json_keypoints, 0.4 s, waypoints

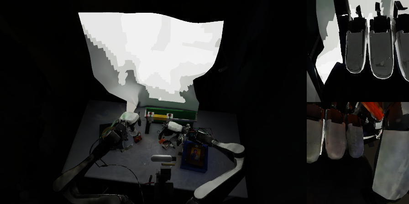R 359 -23 189, -66 75 -3, -72 -64 -27, 19, tips 44 94 67, 47 49 74, 26 76 7, 41 75 -8, 54 72 -21. L 395 115 285, -10 -78 -62, 99 -13 0, 44, tips 45 -105 69, 44 -35 72, 25 -71 7, 30 -78 -18, 50 -69 -22. Camera -93 22 1288, 56 0 -83, -2 -100 -2
{"right": {"points": [438.2, -113.4, 192.3, 372.8, -11.0, 193.9, 345.0, -35.9, 183.4], "thumb": [44.1, 93.8, 67.5], "index": [46.5, 48.8, 74.2], "middle": [26.1, 75.7, 6.5], "ring": [40.7, 74.5, -7.5], "little": [54.4, 72.2, -21.2]}, "left": {"points": [406.3, 208.4, 359.0, 426.2, 110.5, 285.2, 362.9, 118.6, 284.9], "thumb": [44.6, -104.7, 69.2], "index": [44.2, -35.3, 72.5], "middle": [25.4, -71.1, 6.6], "ring": [30.0, -77.8, -17.5], "little": [50.5, -69.0, -21.6]}}

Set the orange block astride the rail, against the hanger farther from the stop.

{"right": {"points": [422.7, -160.3, 184.6, 369.6, -62.4, 230.3, 352.5, -71.8, 226.2]}, "left": {"points": [363.3, 161.7, 325.3, 396.5, 47.5, 293.4, 342.0, 45.0, 292.5], "thumb": [45.0, -101.6, 68.6], "index": [44.4, -38.1, 71.7]}}
